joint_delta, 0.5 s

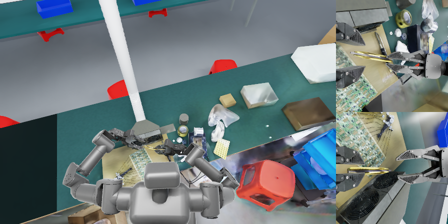R joints -18 -35 40 -126 -18 49 35, 374 63 143, 17 80 -57, 98 -21 0, 18. L joints -23 60 -28 -111 17 22 -72, 390 171 175, -4 -71 -70, -100 6 -1, 46. Camera -86 -45 1424, 52 2 -85, 3 -100 -1

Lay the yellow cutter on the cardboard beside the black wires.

R499500501501500500500488 L421447444579452434408499
